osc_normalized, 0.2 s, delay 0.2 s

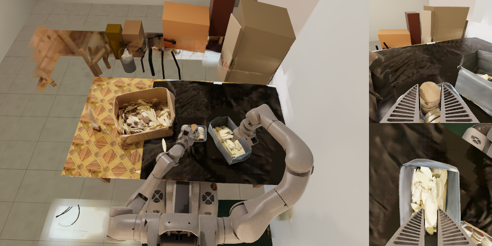R 509 -333 180, 9 5 -99, -49 87 0, 26. L 603 -63 133, 78 -33 -53, -38 -92 1, 45. Camera 12 -12 1352, 46 1 -89, 3 -100 1

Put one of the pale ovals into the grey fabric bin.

[-0.007, 0.004, -0.130, 0.000, 0.004, 0.000, 0.66, 0.041, -0.016, -0.018, 0.000, 0.000, 0.000, 0.33]
